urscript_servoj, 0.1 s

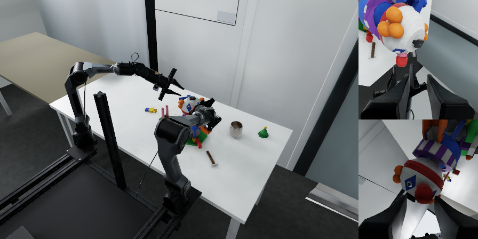R joints 2 79 -47 75 39 48, 352 -156 244, 62 61 -50, -78 36 -52, 42. L joints -41 91 -81 -29 25 -88, 344 -59 316, 49 -71 -51, 70 -3 72, 27. Camera -458 -636 948, 63 45 -63, 59 -81 1
servoj([0.0432, 1.3708, -0.8196, 1.3156, 0.6753, 0.8358]) # right
rq_move(147) # right
servoj([-0.7133, 1.5945, -1.4106, -0.5109, 0.4418, -1.5299]) # left
rq_move(187) # left

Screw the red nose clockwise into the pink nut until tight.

servoj([0.0341, 1.3431, -0.8047, 1.2979, 0.6857, 0.8638]) # right
rq_move(188) # left
